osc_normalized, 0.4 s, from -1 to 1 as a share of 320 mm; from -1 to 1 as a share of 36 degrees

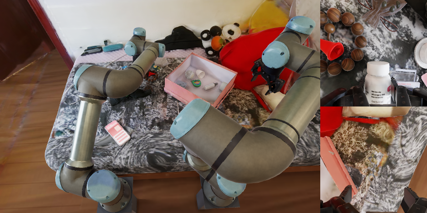R 368 -446 316, 0 1 -100, -93 -37 0, 88. L 784 164 26, -13 17 -98, -60 77 21, 43. Camera -166 14 980, 57 0 -82, -4 -100 -3

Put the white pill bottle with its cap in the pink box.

[0.000, 0.000, 0.000, 0.000, 0.000, 0.000, -1.00, 0.008, -0.010, 0.039, -0.002, -0.005, 0.000, 0.94]
